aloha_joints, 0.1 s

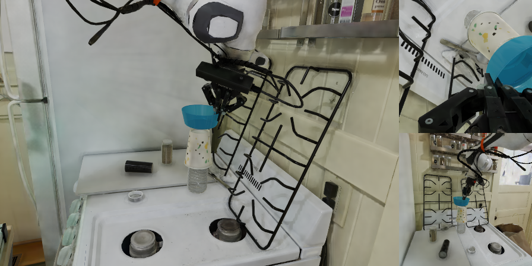R joints 5 18 -2 -93 23 113 -47, 664 119 256, 4 34 -94, -66 71 23, 3. Camera 255 -537 460, 44 84 -32, 89 -45 5
[0.093, 0.322, -0.039, -1.629, 0.399, 1.980, -0.827, 0.04]

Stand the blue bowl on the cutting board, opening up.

[0.099, 0.307, -0.044, -1.607, 0.381, 1.949, -0.795, 0.00]
